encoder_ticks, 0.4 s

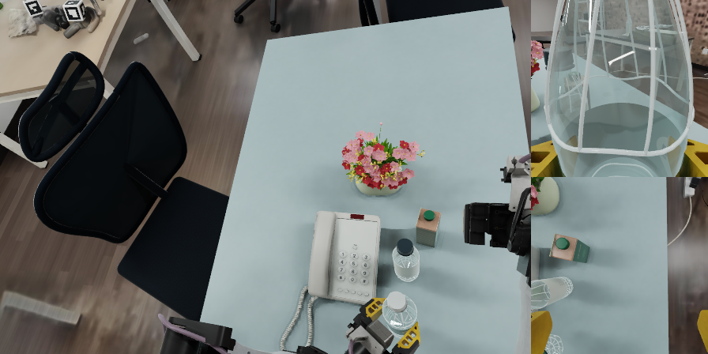R joints -12 76 98 -85 -6 -10, 269 -345 318, 47 2 -88, 1 -100 -2, 94. L joints -91 118 55 60 -53 -5, 129 -173 164, 80 -60 -2, -60 -80 4, 56. Camera 3 -203 974, 43 37 -82, 18 -93 -33
1915,2909,3158,1086,1977,1936,94,1014,3391,2674,2733,1440,1993,56

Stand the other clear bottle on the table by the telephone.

1915,2909,3158,1086,1977,1936,94,1009,3495,2709,2818,1421,2035,16
